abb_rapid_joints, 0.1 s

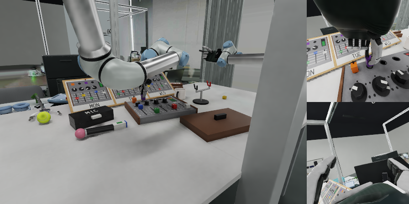R joints 85 -81 83 -190 -81 5, 771 -800 395, 59 71 37, 80 -53 -27, 94, tips 37 78 213, 34 190 206, 11 102 144, -14 105 142, -31 108 141. L joints -26 -160 -73 62 61 100, 602 -17 82, 0 0 -100, 98 -20 0, 25, tips -29 99 211, -31 138 211, -14 98 148, 10 103 143, 26 109 141. Camera -361 557 398, 78 -54 -31, -57 -82 0
T_ROB_R: MoveAbsJ [85.4,-81.4,83.5,-190.3,-81.2,4.5], vmax, fine, tool0;
T_ROB_R: g_MoveTo 94.0;
T_ROB_R: Set_thumb [37.5,78.3,213.2];
T_ROB_R: Set_index [34.1,189.8,206.2];
T_ROB_R: Set_middle [10.9,102.3,144.2];
T_ROB_R: Set_ring [-14.0,104.6,142.2];
T_ROB_R: Set_little [-31.4,107.8,141.3];
T_ROB_L: MoveAbsJ [-26.0,-159.5,-73.2,62.0,60.8,99.7], vmax, fine, tool0;
T_ROB_L: g_MoveTo 24.9;
T_ROB_L: Set_thumb [-29.1,98.7,210.7];
T_ROB_L: Set_index [-31.2,138.2,210.9];
T_ROB_L: Set_middle [-14.4,97.7,147.9];
T_ROB_L: Set_ring [9.8,103.3,143.4];
T_ROB_L: Set_little [26.5,108.5,140.5];

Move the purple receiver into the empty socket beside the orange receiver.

T_ROB_L: MoveAbsJ [-25.9,-159.4,-72.8,61.4,60.7,99.6], vmax, fine, tool0;
T_ROB_L: g_MoveTo 0.0;
T_ROB_L: Set_thumb [-29.3,98.0,211.0];
T_ROB_L: Set_index [-31.1,138.1,210.9];
